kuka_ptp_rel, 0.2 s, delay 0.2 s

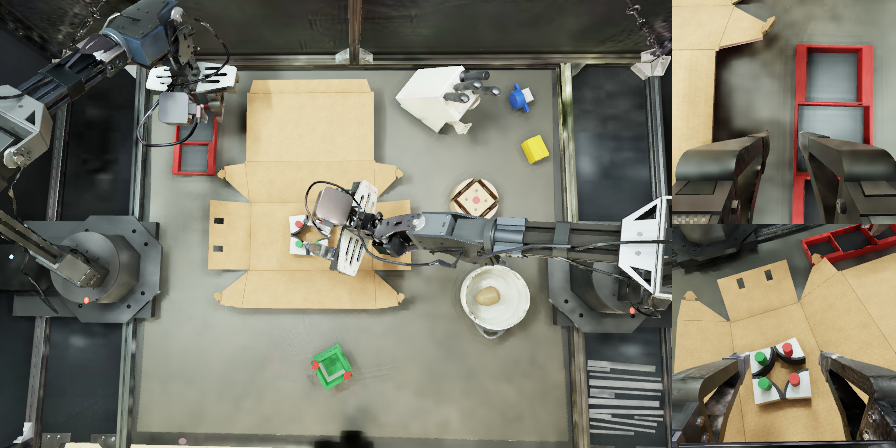R joints -9 15 23 -68 2 77, 80 67 102, 13 77 -62, 96 -25 -12, 64. L joints 61 18 11 169 -80 -24, 287 268 66, -39 -3 -92, -1 100 -2, 21. Camera 4 4 860, 10 3 -99, 2 -100 -3

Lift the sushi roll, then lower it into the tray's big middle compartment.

R: PTP_REL {A1 1.34, A2 0.63, A3 -2.04, A4 4.36, A5 4.65, A6 -0.15}
R: GRIP(64.6)
L: PTP_REL {A1 0.11, A2 0.15, A3 0.26, A4 -0.01, A5 0.25, A6 0.11}
L: GRIP(22.1)
